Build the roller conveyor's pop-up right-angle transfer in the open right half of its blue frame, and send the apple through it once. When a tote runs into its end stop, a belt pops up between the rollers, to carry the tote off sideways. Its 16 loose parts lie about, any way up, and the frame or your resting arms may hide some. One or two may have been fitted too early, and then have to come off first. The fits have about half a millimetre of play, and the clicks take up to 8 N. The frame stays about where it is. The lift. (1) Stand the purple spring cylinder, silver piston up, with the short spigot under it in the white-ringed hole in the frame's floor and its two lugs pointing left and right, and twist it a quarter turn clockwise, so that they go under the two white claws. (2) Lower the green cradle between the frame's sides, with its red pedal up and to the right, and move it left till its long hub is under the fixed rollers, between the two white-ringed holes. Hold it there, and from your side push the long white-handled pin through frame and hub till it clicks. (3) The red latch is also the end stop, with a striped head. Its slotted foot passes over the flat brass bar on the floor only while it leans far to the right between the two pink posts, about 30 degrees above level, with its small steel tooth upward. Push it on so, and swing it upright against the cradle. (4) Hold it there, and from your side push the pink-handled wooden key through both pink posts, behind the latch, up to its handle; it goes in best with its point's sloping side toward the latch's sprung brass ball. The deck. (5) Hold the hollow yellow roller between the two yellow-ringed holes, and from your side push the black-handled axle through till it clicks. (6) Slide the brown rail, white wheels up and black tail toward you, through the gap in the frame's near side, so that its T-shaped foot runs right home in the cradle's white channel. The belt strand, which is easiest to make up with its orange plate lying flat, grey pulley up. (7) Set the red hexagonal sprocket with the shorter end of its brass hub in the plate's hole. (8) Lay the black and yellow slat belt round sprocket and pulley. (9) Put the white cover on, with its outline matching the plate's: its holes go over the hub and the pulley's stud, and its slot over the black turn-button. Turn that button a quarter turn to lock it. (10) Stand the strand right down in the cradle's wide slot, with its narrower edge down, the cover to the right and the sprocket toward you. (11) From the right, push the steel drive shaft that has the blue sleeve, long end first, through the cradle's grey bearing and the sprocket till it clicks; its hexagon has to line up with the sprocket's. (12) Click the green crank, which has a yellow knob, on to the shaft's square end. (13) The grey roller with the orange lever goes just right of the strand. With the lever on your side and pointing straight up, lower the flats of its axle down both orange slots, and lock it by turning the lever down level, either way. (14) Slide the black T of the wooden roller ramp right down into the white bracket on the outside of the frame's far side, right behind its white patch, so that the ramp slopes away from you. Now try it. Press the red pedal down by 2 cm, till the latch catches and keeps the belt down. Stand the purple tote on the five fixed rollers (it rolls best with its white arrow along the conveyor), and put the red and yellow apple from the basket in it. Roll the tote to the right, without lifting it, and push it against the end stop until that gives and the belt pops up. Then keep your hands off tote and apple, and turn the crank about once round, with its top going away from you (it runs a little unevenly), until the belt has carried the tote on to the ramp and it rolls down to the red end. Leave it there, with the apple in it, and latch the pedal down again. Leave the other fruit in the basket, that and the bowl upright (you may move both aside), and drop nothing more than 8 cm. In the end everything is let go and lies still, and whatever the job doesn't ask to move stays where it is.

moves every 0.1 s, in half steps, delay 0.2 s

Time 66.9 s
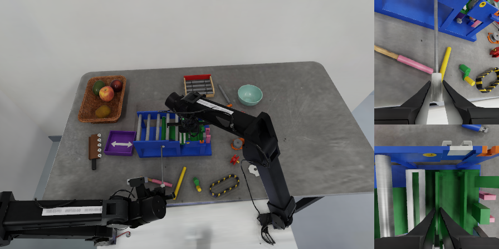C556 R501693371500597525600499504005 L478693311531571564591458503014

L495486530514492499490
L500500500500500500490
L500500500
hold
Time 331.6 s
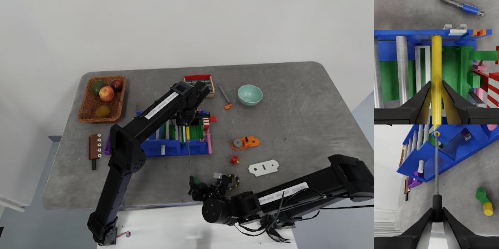C556 R502684312441546566565576505013 L500686374499597522600500505013

R500500500
hold
R495504495
R495506495
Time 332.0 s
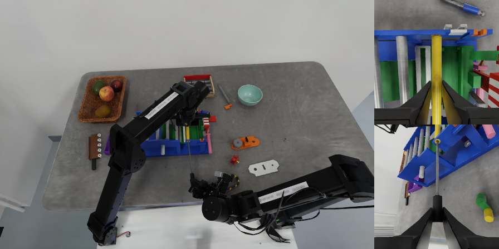C556 R503683314443545569565576505013 L500686374498597522600500505013

R492508497496494499490
R492512501494494499490
R489514502492492501490
R487516502492490501490
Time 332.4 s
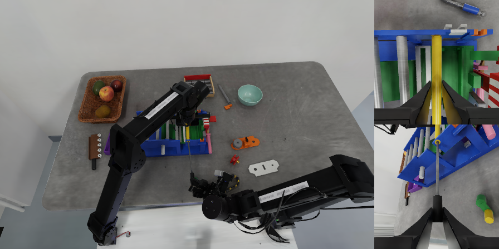C556 R503682315443545569565576505013 L500686374498597522600501505013

R491514506492492501490
R492512509494494499490
R493512505494494499490
R495510507494494499490
